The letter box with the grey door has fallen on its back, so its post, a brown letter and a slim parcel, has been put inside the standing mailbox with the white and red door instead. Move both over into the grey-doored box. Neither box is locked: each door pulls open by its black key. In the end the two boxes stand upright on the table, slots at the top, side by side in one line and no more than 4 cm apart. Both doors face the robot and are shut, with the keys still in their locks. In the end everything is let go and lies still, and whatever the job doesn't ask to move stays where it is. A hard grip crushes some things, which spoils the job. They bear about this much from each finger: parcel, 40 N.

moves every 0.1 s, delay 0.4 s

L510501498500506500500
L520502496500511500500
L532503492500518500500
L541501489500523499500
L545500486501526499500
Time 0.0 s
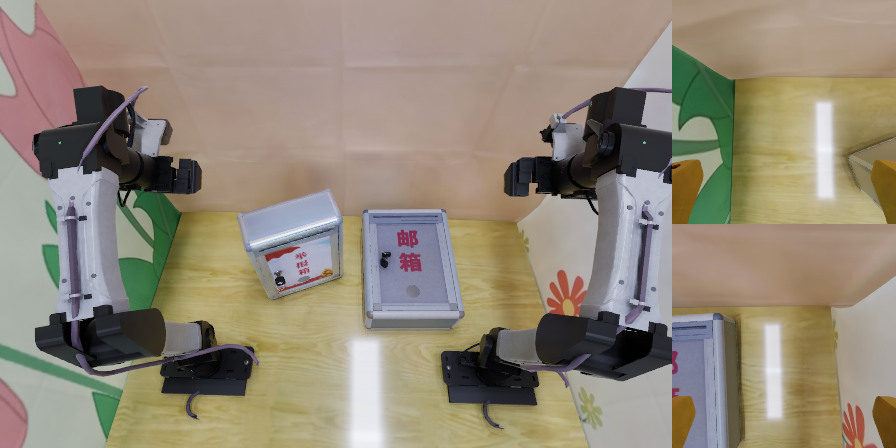C559 R596641356502588547600501495094 L418639361500587549600502496094

L546500486502526499500
L546501485501527498500
L545501485501527498500
L544500484501527498500
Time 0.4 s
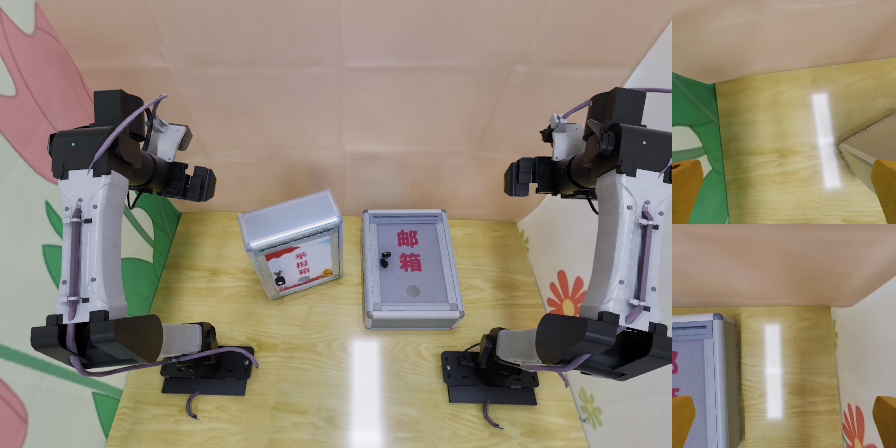C559 R596641356502588547600501495094 L427641359508588546598502480094

L544500483501527498500
L543499483501527497500
L542499482501527497500
L542498482501527497500
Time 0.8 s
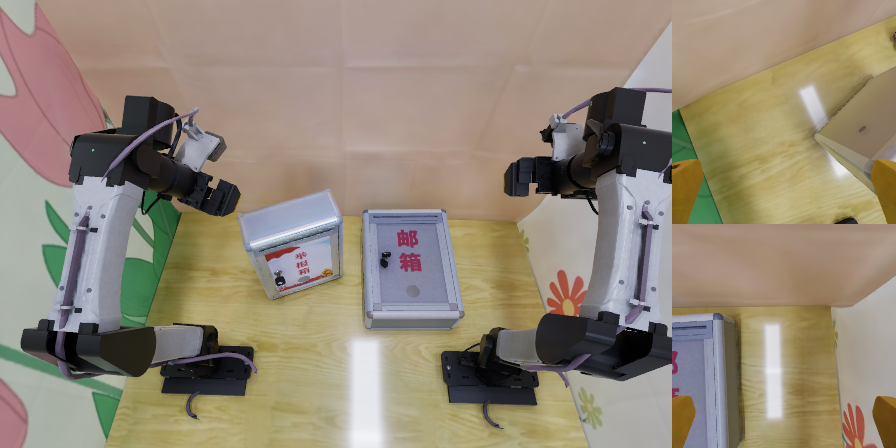C559 R596641356502588547600501495094 L441642355521588542589501454094

L541498483501526497500
L529498488500519497500
L526498490500517497500
L525496491500517497500
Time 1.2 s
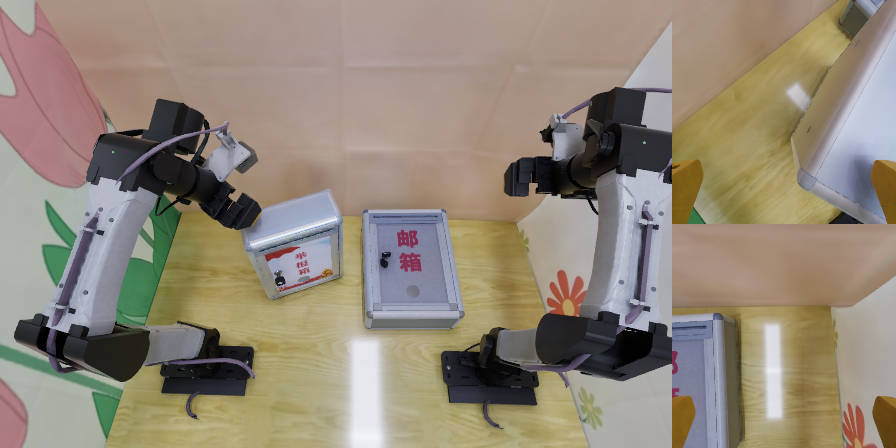C559 R596641356502588547600501495094 L454642351533588536573501431094

L526495491501517497500
L523494493501515497500
L521492495502513496500
L518492496503512496500
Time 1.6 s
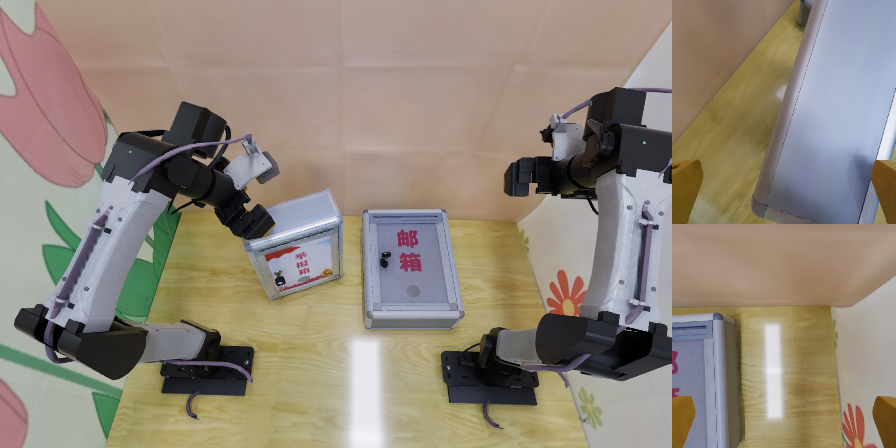C559 R596641356502588547600501495094 L463643347540588527557500418094

L516492496502511496500
L513491497503508496500
L513492499503508496500
L513493499502508496500
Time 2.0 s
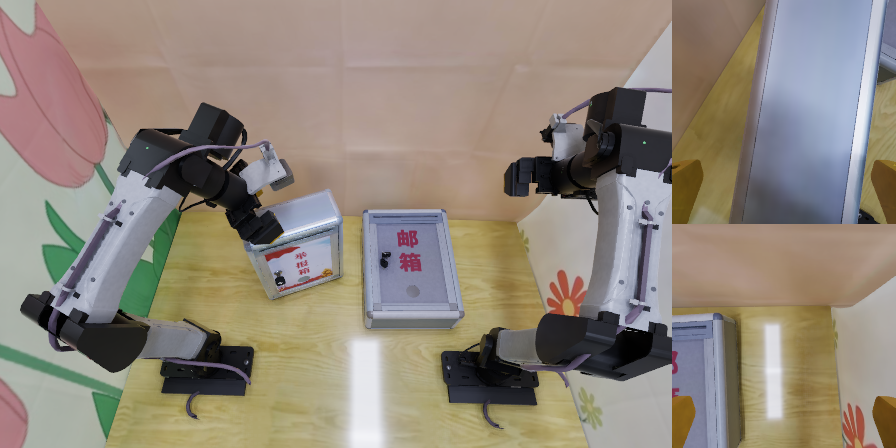C559 R596641356502588547600501495094 L469644345543588520546498411094

L515494500502509496500
L513494500502508497500
L511492500503506496500
L509490500504504496500
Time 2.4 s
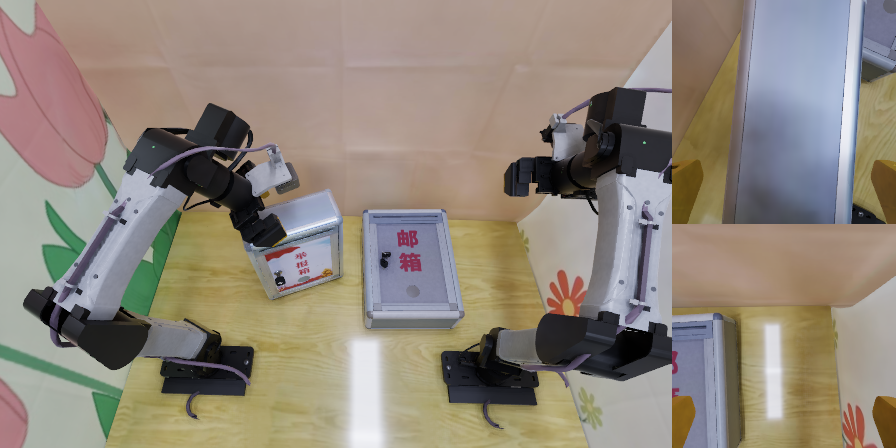C559 R596641356502588547600501495094 L471645344545588517540498408094

L508490500503504496500
L507490500503503496500
L507490500503503496500
L506491500502502497500
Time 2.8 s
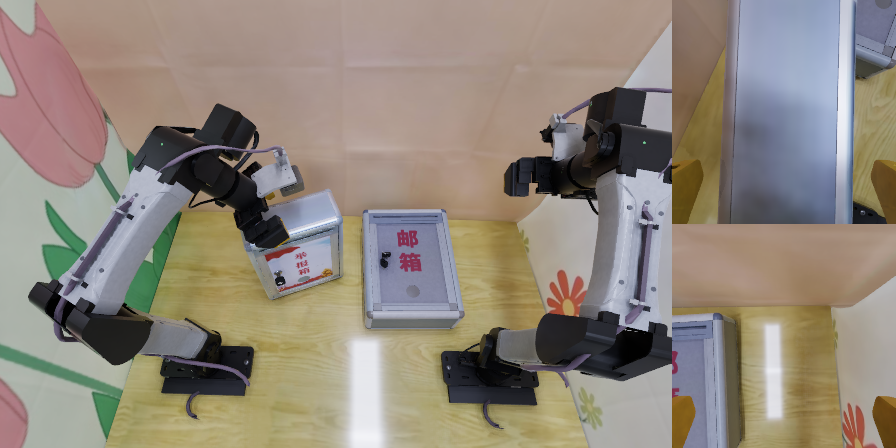C559 R596641356502588547600501495094 L472646344545588514536497407094

L504494500502502498500
L502497500
hold
hold
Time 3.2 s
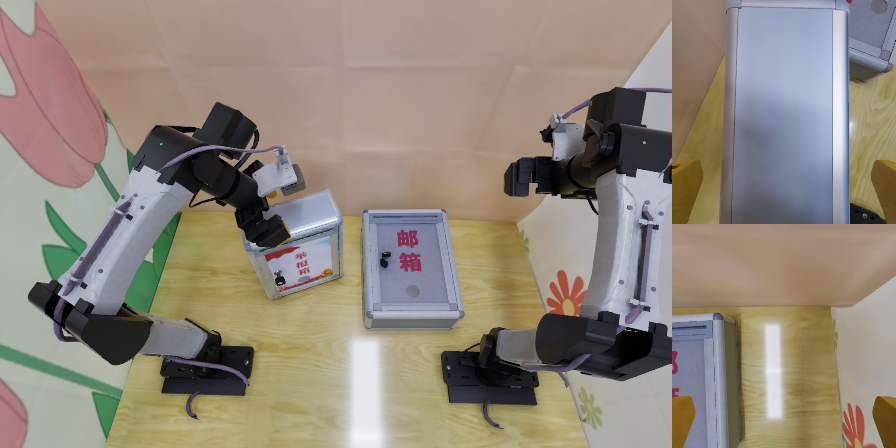C559 R596641356502588547600501495094 L474645344547587515534498406094

hold
L499503501
L498505501
L497508501
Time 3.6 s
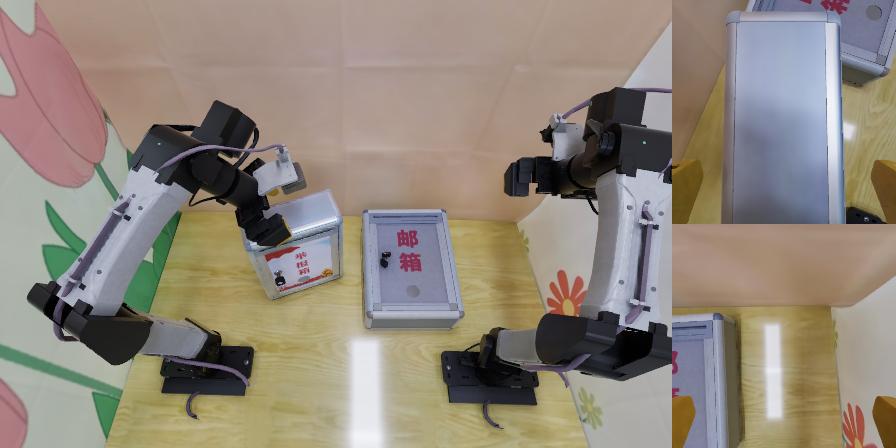C559 R596641356502588547600501495094 L475643344549586515533499405094

L496512500
L496516498
L496516497
L495517496
L495517496
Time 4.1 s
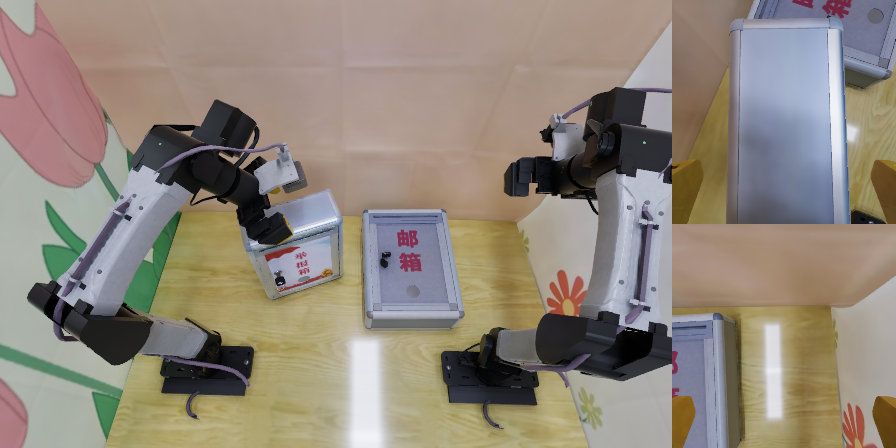C559 R596641356502588547600501495094 L475643345549585516532500405094

L495517496
L496515496
L496514496
L495513496
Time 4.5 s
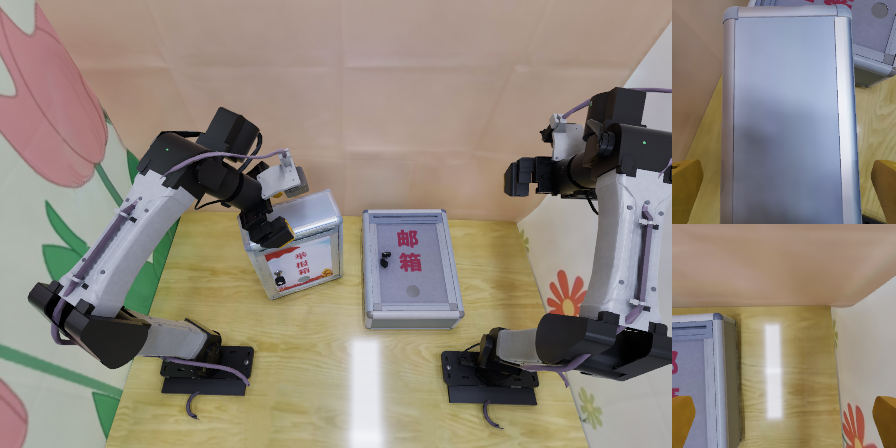C559 R596641356502588547600501495094 L475647345549585516531500405094

L495514496
L495514497
L495511497
L496508496
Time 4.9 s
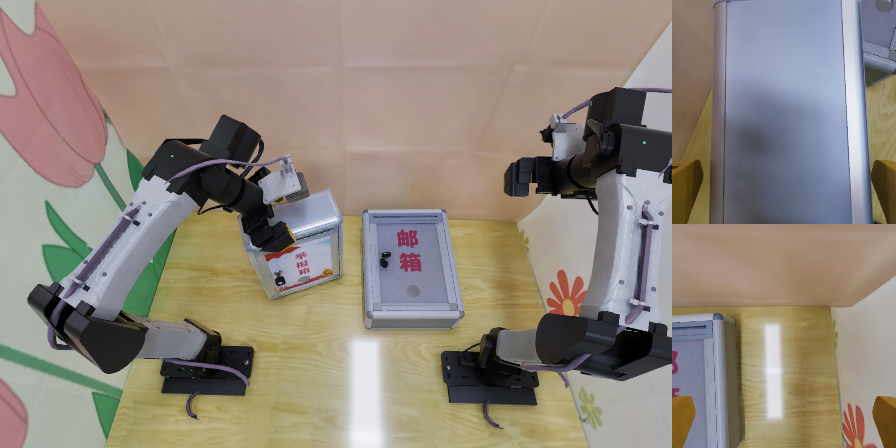C559 R596641356502588547600501495094 L475651345549585516531500405094

L496506496
L496506497
L495506497
L496506497
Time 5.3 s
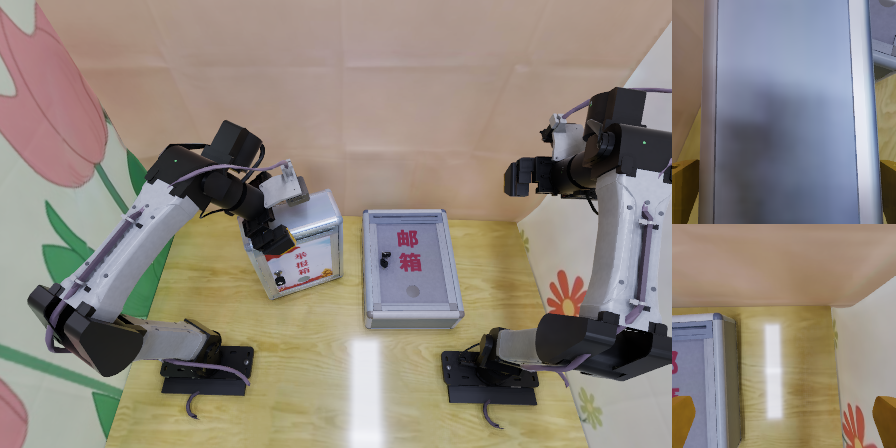C559 R596641356502588547600501495094 L475653345549586516531500405094

L497504497
L497502499
L498501500
hold
hold
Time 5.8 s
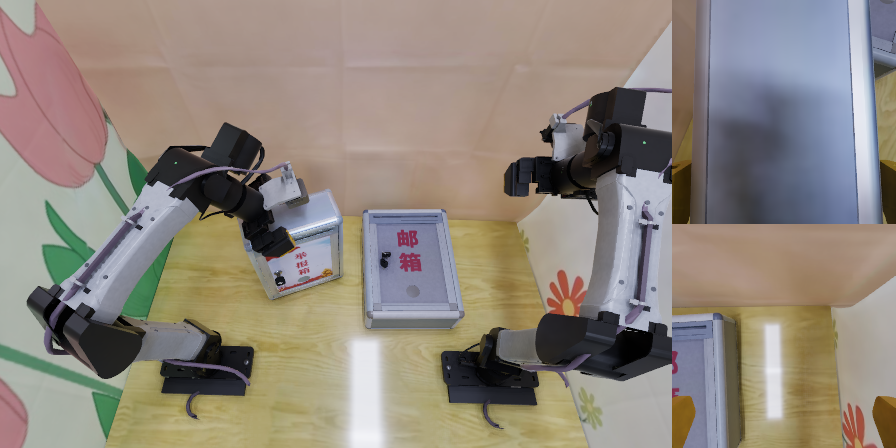C559 R596641356502588547600501495094 L475654344549586515531499405094

hold
hold
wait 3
L500501500499499500495
L500501500499499500495
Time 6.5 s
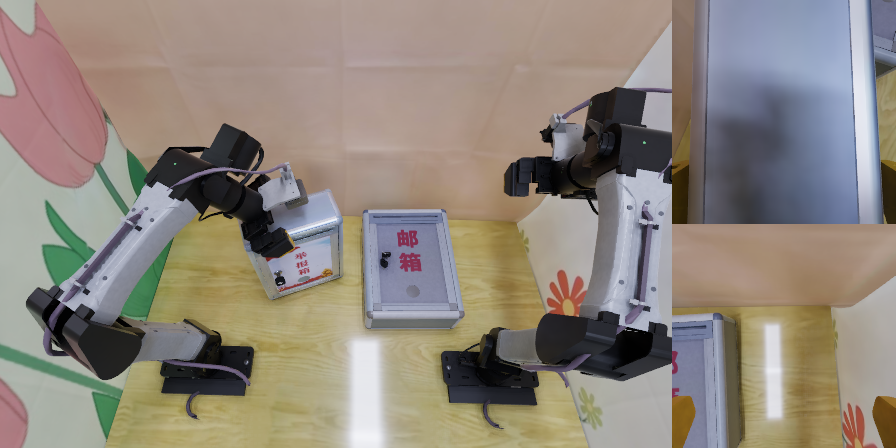C559 R596641356502588547600501495094 L474654344549586515532499405094

L500501500499499500494
L500500500500499500494
L500500500500499500494
L500500500500500500494
L500500500500500500495
L500500500500500500495
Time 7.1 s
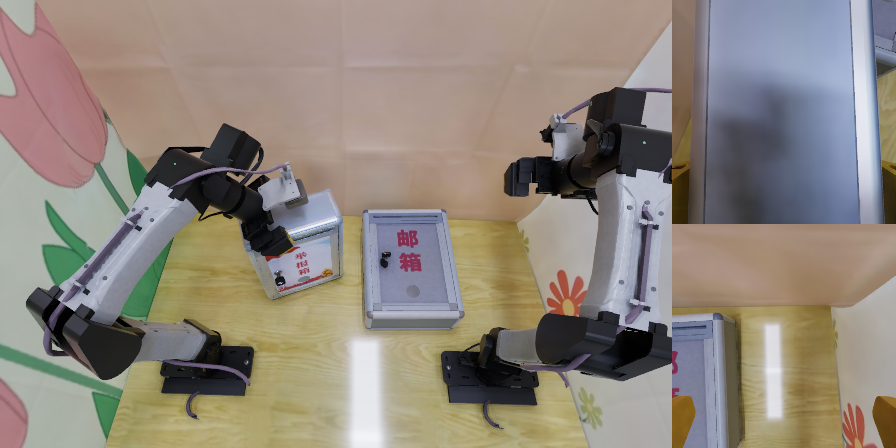C559 R596641356502588547600501495094 L474654344549586515532499405087

L500500500500500500507
hold
L499500500500501500500
L499500500500503500500
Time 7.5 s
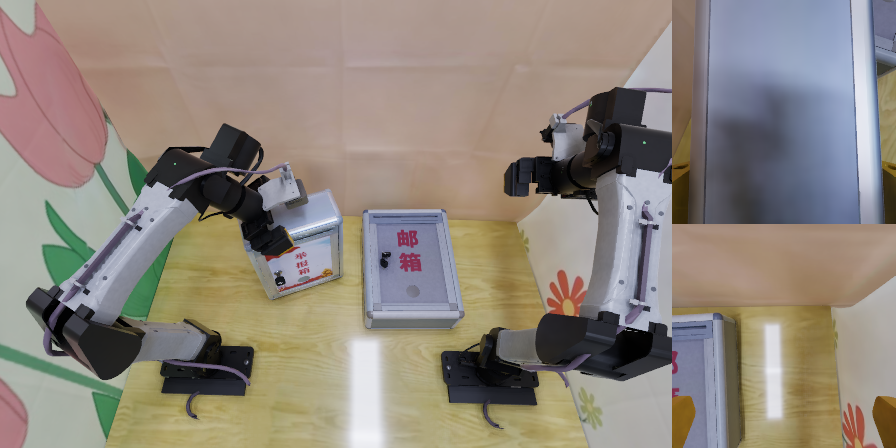C559 R596641356502588547600501495094 L474654344549586515532499405086

L499500501500505500500
L499500501500507500500
L499500502500509500500
L500500502500510500500
L501500503500511500500
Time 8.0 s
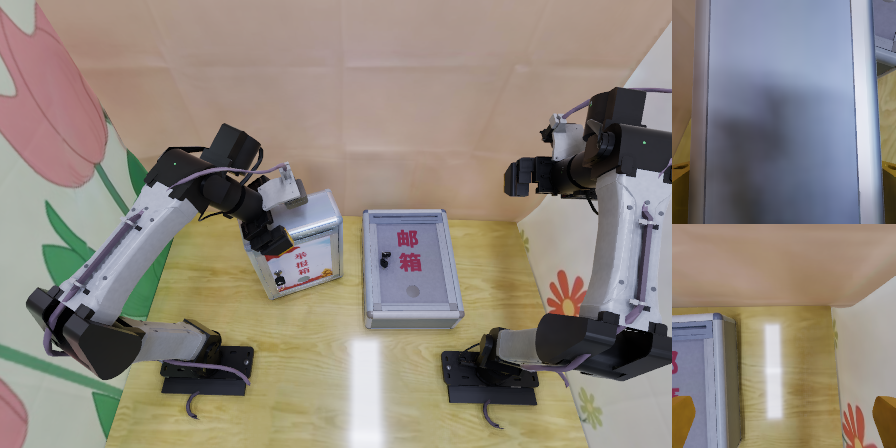C559 R596641356502588547600501495094 L474654344549586515532499405086

L502500503500511500500
L502500503500512500500
L503500502500512500500
L504499502500512500500
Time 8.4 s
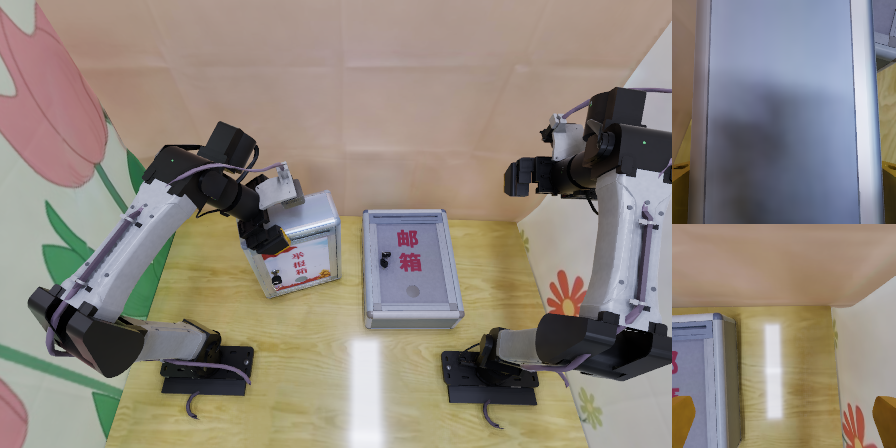C559 R596641356502588547600501495094 L473654345550586513527499404086

L504499501500512499500
L504499501500510499500
L505499500500508499500
L505499500500507499500
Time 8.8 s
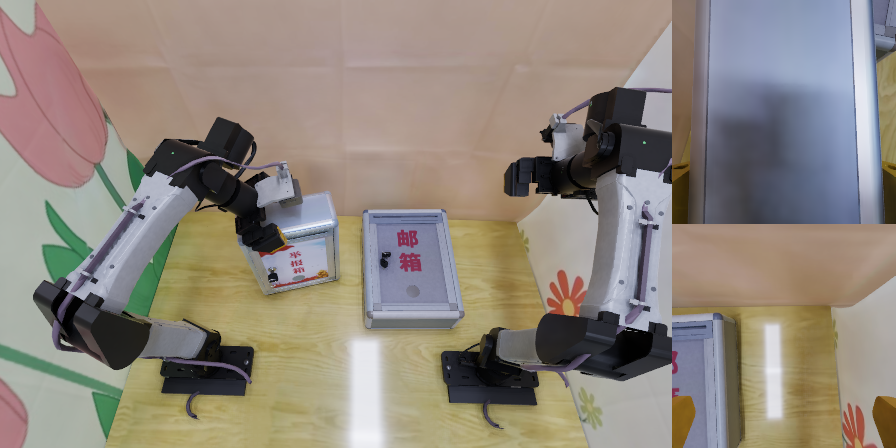C559 R596641356502588547600501495094 L472654346550586509520499402086

L505499500500506499500
L505499500500506499514
L504499500500504499509
L503498500500503499505
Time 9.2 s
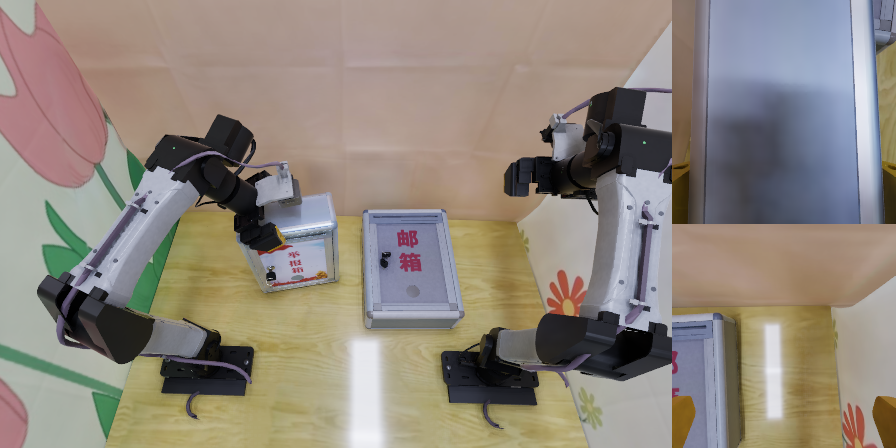C559 R596641356502588547600501495094 L472654346551586507515499401086

L502496501
L501496501
L500498501
hold
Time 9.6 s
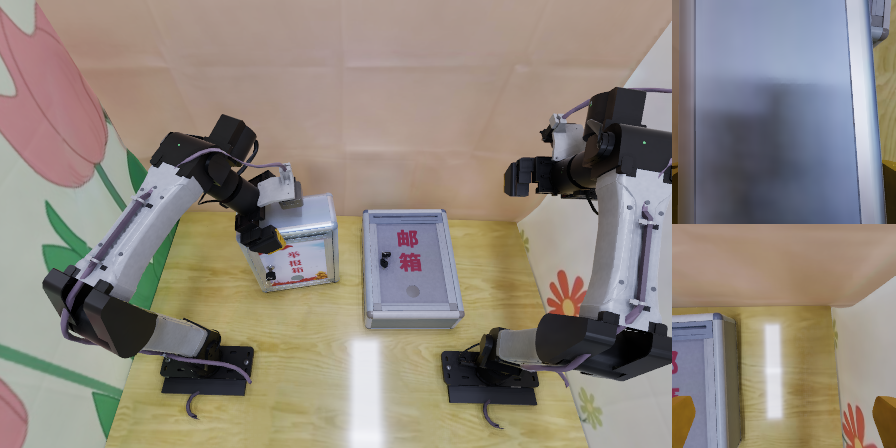C559 R596641356502588547600501495094 L473655345551586503511497401094

hold
L500498501
L501497501
L502491501500499498500
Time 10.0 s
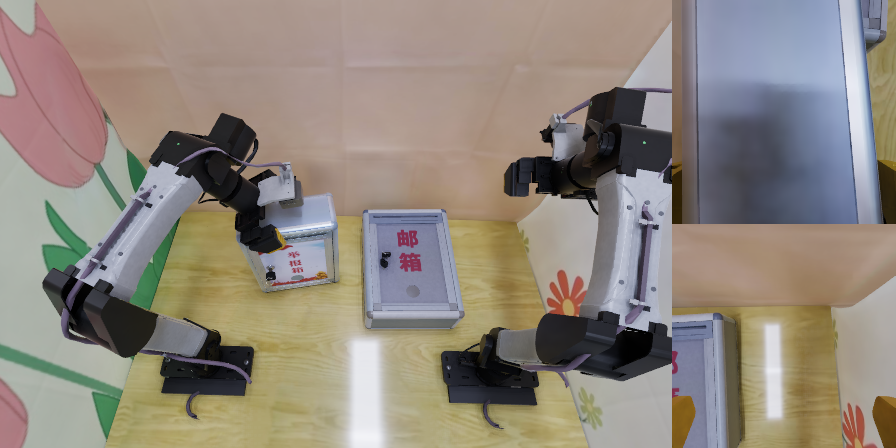C559 R596641356502588547600501495094 L473655346552586503509498400094

L504487501500499497500
L506482501500499496500
L508479500499499495500
L510479500498496496500
L513479500497494496500
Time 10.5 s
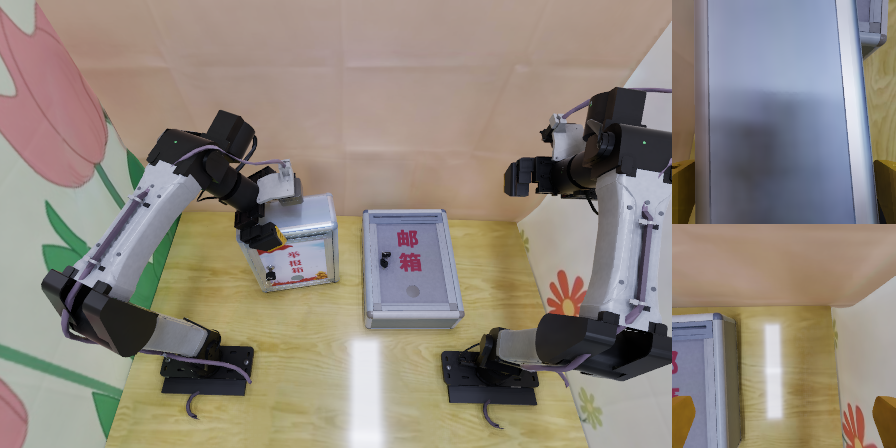C559 R596641356502588547600501495094 L473653346552585504509499400094

L523481501495489498500
L532483504493484499500
L528490505492483501500
L529496510493481502500
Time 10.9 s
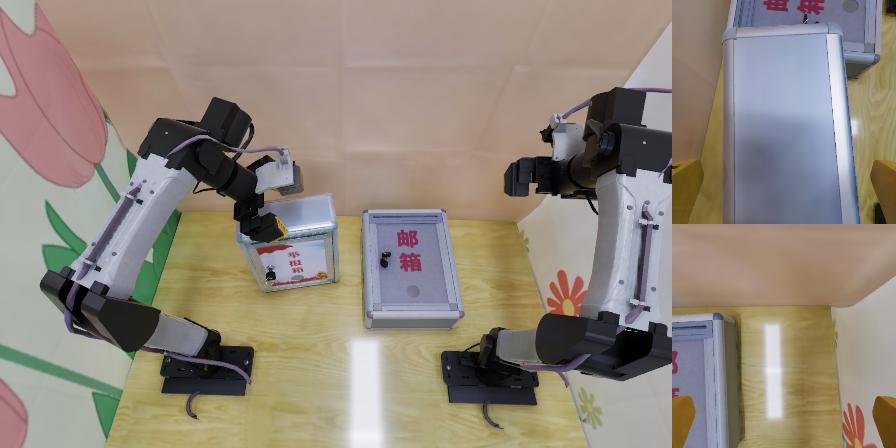C559 R596641356502588547600501495094 L476645347556582507511501401094

L532500514493480502500
L538501516494479502500
L526503513495482502500
L526506513495481502500
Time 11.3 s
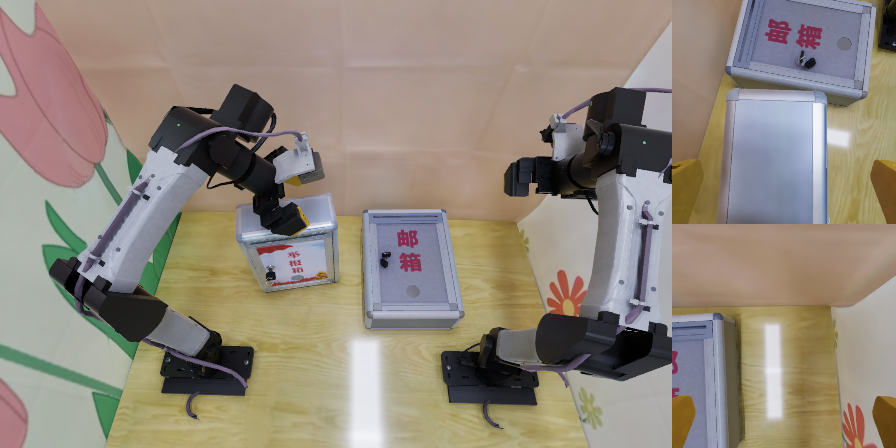C559 R596641356502588547600501495094 L486638346558581508519496402094

L529506515496481501500
L538507516496481501500
L527509513496484502500
L527511514497482501500
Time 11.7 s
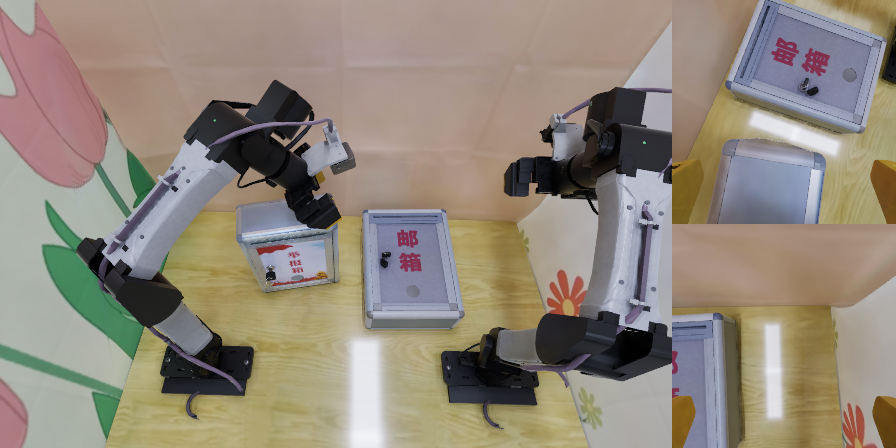C559 R596641356502588547600501495094 L498638349555583511533490406094

L530511515498481500500
L537512515498480500500
L527514512497483501500
L526517514497482501500
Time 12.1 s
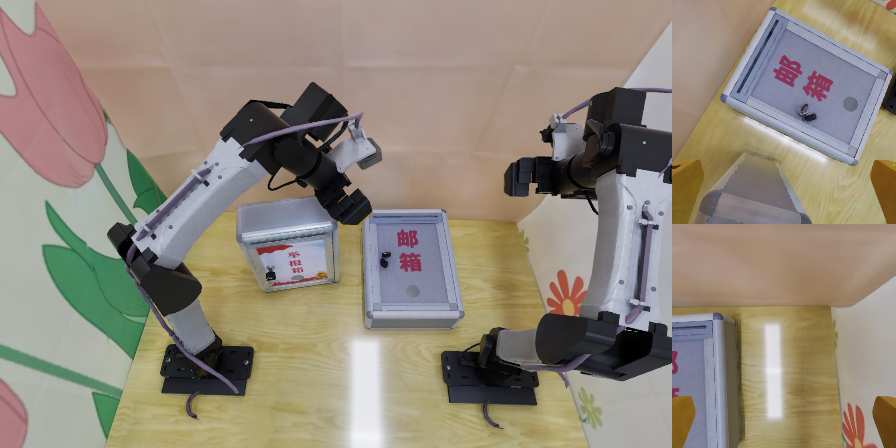C559 R596641356502588547600501495094 L509640351553583514545486412094

R500501500 L528517515498480500500
L534518515498479500500
R497506501499499503500 L533527514496477501500
R495512503497499505500 L531531515496475501500
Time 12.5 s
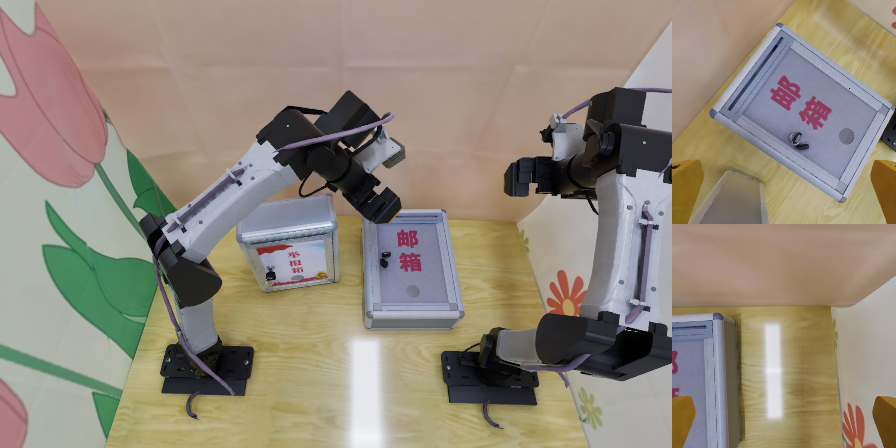C559 R596641356502588547600501495094 L520644353552584518556483419094

R494513503497499506500 L522526514497477501500
R490523507495497511495 L516527515497476500500
R486532509494497516495 L514529516496473500500
R483541510491496521494 L505535516494472501500
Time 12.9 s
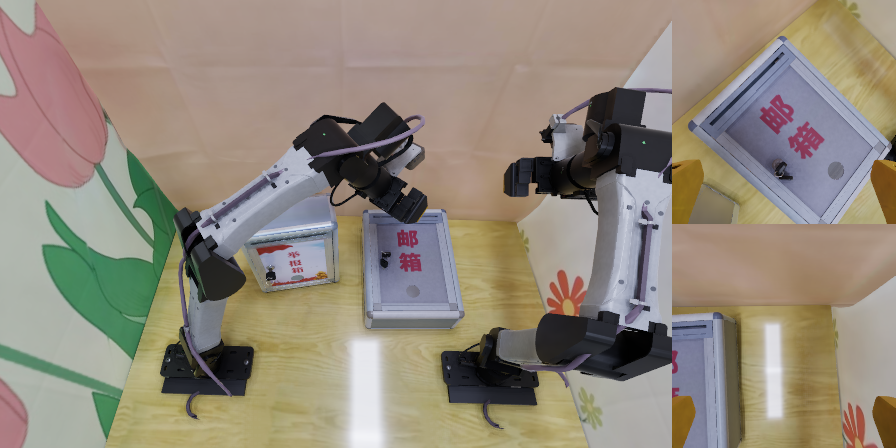C559 R596641355501589547600501496094 L531650355549584522568479430094

R480542510491496523500 L499541515492473503500
R483530508494497519500 L494533513494478503500
R481529505495496519495 L485537513493479505500
R481531504495496520495 L478542514491479506500
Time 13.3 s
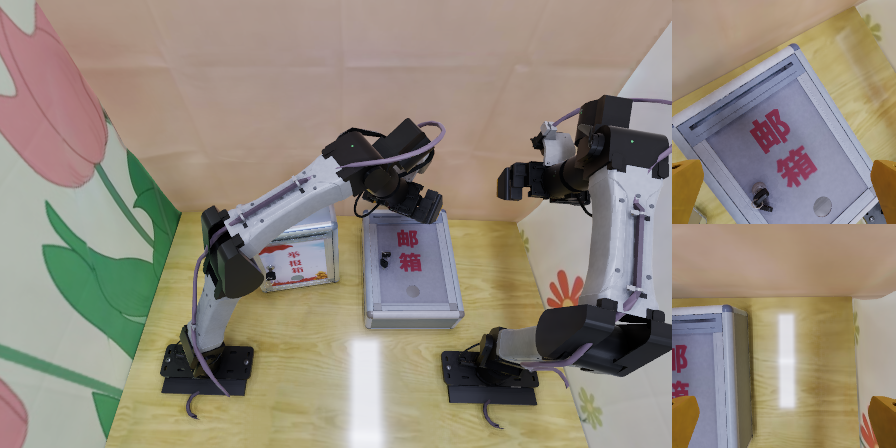C559 R593649357491591541599511497089 L538658358544586527581475447094

R484527503495497517500 L479539512492482506500
R483528501494497518500 L476537514492483505500
R483525499496497518500 L476535514493484505500
R485524498496497517500 L477533510492487505500
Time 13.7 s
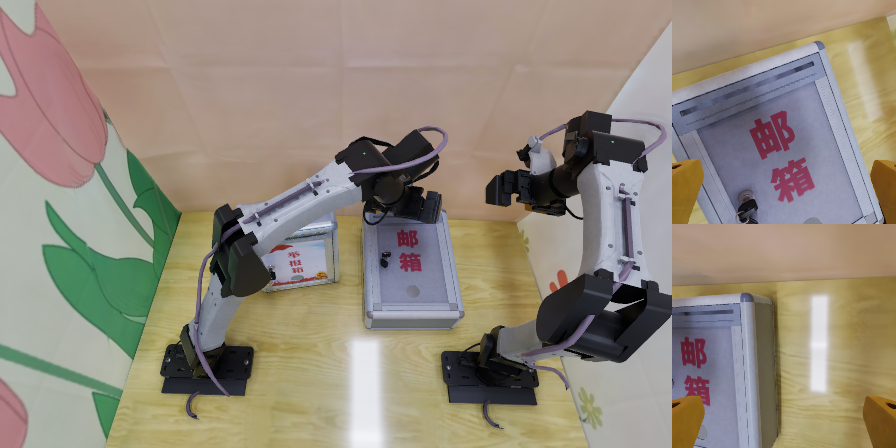C559 R589661359473591532596529498083 L538667359537589527590473465094

R486521498497497515500 L480527509493489504500
R487516499499498514500 L484524507494491503500
R489514499499498512500 L485524506495492503500
R490512499499498511500 L487523505495493503500
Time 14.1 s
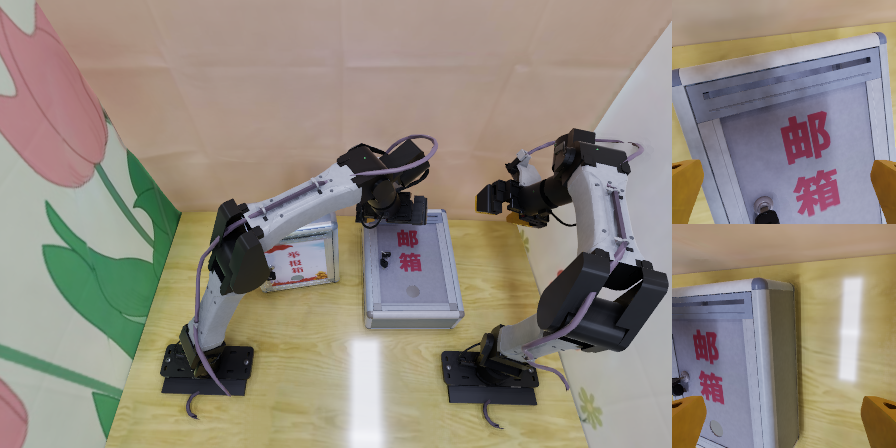C559 R584671358458587525590544497082 L532677361529593523595475481094

R493508501500499508500 L488519505497494503500
R494506501500499507500 L490516505498495503500
R495506502500499507500 L490515505498496503500
R495508502499499507500 L491514505498496503500
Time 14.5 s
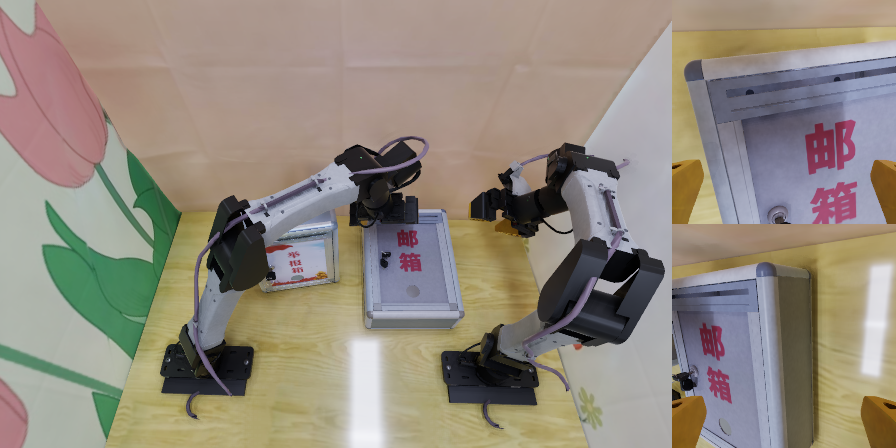C559 R581676357449583521585553496082 L529681363527594520596475488094

R494509502499499507500 L490515505498496503500
R495508502500499507500 L490515505499496503500
R496505502500499506500 L491515504499496504500
R497503501501500505500 L491513504499496504500
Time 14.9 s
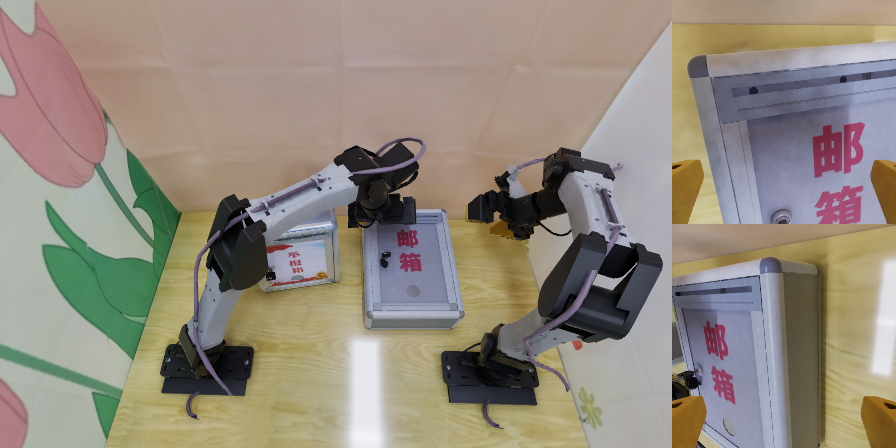C559 R580679357444580519581558496082 L528683363526595518596475491094

R498501501501500504500 L492512505500497503500
R498501501501500503500 L492512505500497503500
R498500501501500503500 L492511504499497503500
R498500501501500503500 L495506503500498502500
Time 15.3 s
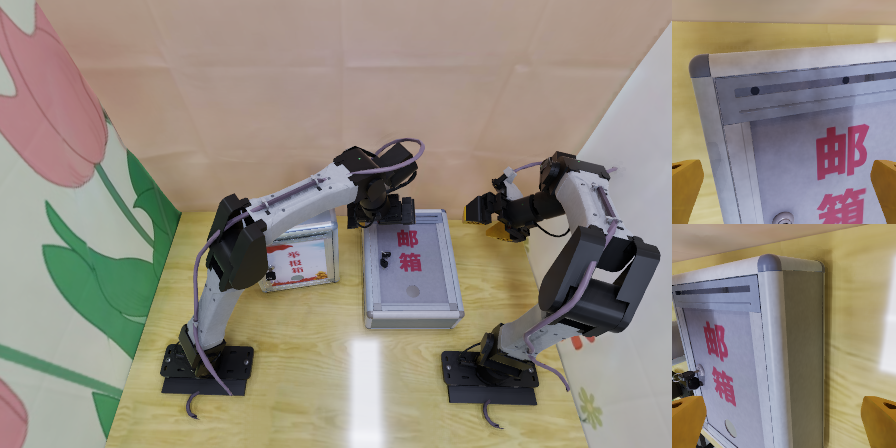C559 R579681358441579517579561496082 L528684363526595518596475492094

L497504502
L498504501
L499502501
hold
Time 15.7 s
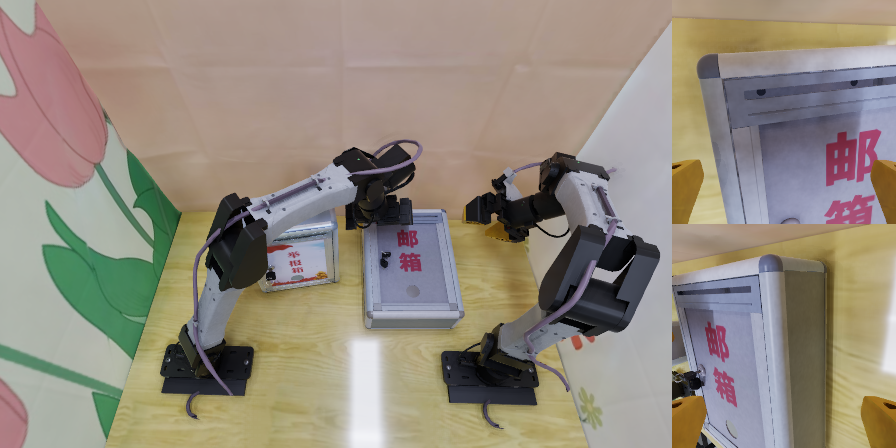C559 R578681358440578517579562496082 L526685363525595517597476494094

hold
hold
hold
hold
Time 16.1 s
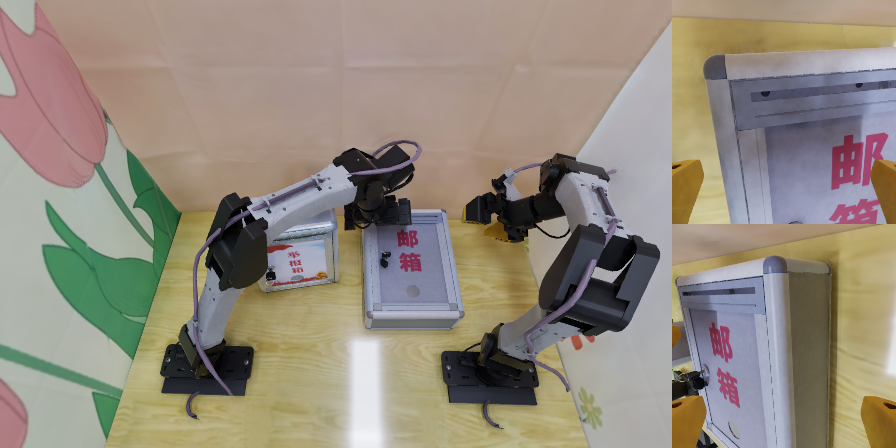C559 R578681358438576518577563496082 L526686364524596517597477495094

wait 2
L501505500
L501510501
L500514501
L500515501
L500514501
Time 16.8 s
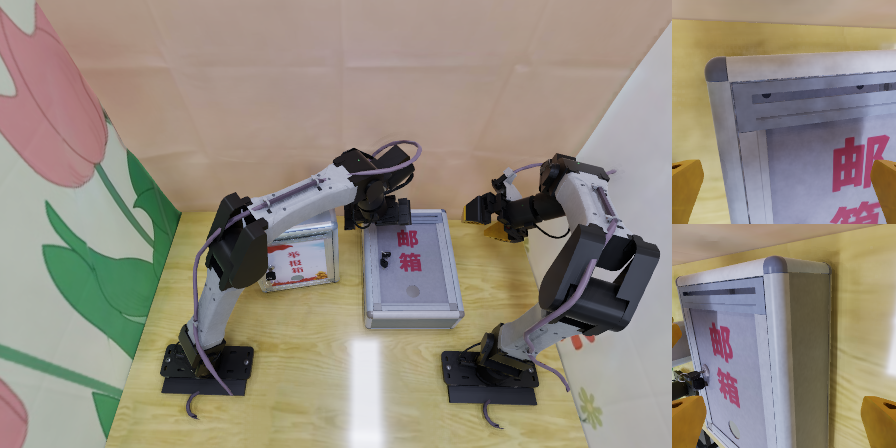C559 R578681358438576518577564496082 L526686364524596518597477495094

L500512501
L499508501
L499505501
L501502500
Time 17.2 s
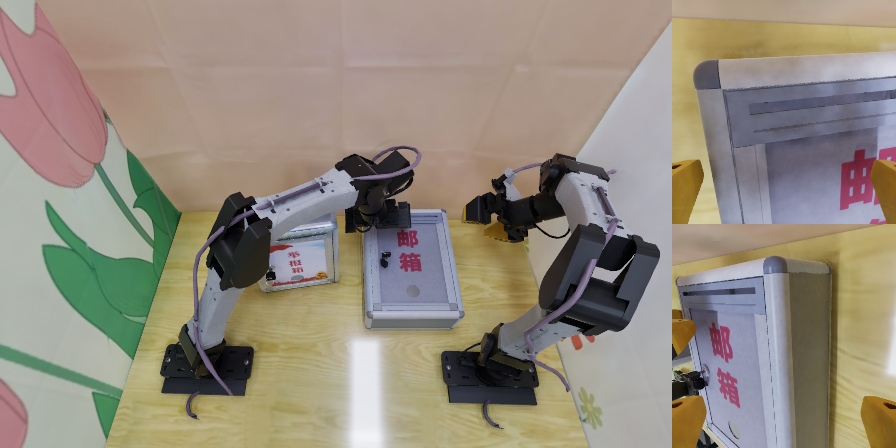C559 R578681358438576518577564496082 L526691364524595518597477495094

L502500499
L508500495
L514499492
L518498490
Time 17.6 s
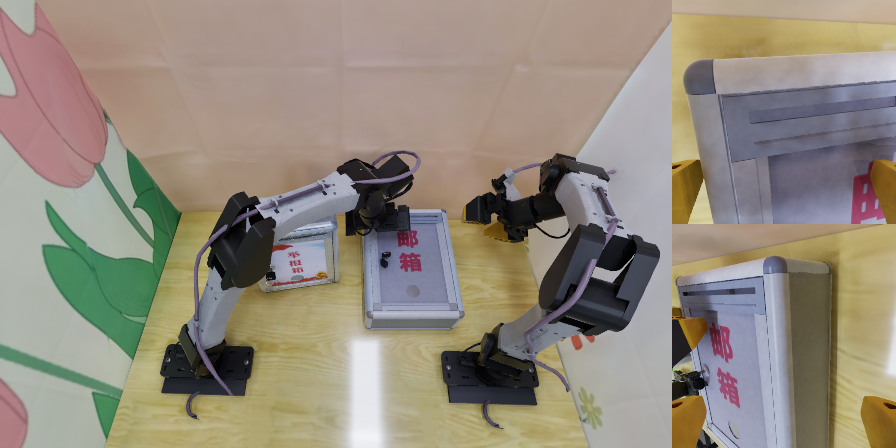C559 R578681358438576518577564496082 L526694364523596518597477495094

L522498487
L525499484
L528499480
L527499479498502499500
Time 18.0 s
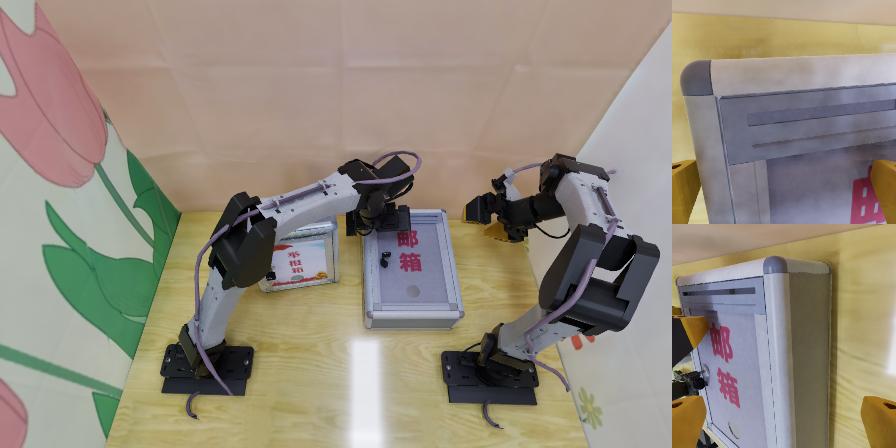C559 R578681358438576518577564496082 L527694365523596518597477496094

L525499478497502499500
L523500479497502498500
L519500482497502498500
L518500482497503498500
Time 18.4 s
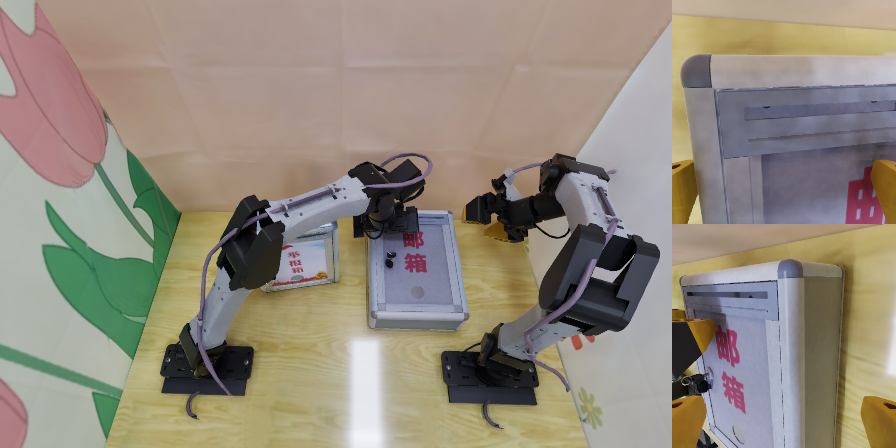C559 R578681358438576518577564496082 L531694364521595521598479497094

L518500482496503498500
L519500481496503498500
L520500480496503498500
L519500480497504498500
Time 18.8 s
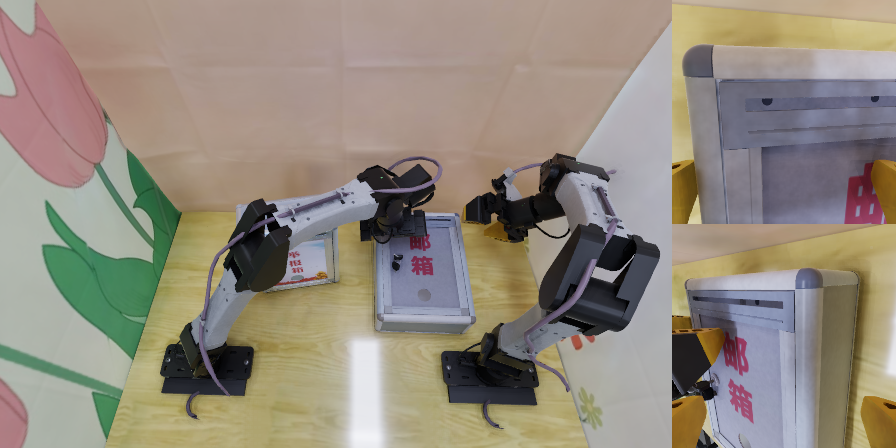C559 R578681358438576518577564496082 L535694362521595522598479497094

L516500481497504498500
L514500482496504498500
L513500483496504498500
L513500484496504498500
